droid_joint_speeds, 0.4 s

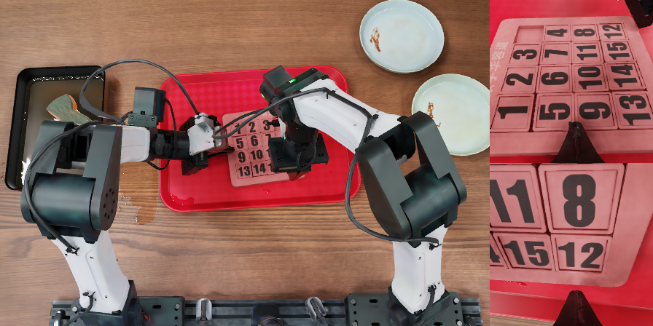R joints 31 120 80 -64 -10 22, 265 -62 37, -30 3 -95, 10 -99 -7, 0. L joints -7 117 49 -3 57 67, 321 67 27, 8 -86 -51, -100 -9 0, 0. Camera 14 28 918, 30 0 -95, -2 -100 -1

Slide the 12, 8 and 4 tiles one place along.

[-0.01, 0.11, 0.00, 0.09, 0.05, 0.01, 1.00, 0.00, 0.00, 0.00, 0.00, 0.00, 0.00, 1.00]
